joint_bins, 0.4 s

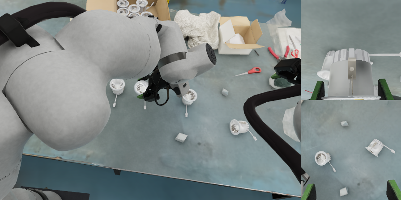R joints -3 -64 -6 -161 -4 126 35, 344 -362 392, 47 -2 -88, -56 -78 -28, 86. L joints -42 30 0 -106 32 109 23, 478 32 99, 7 60 -79, -98 -11 -17, 66. Camera 4 0 848, 49 -1 -87, 9 -99 7

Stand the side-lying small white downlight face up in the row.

128 128 128 128 128 128 128 255 128 151 128 149 135 116 158 78
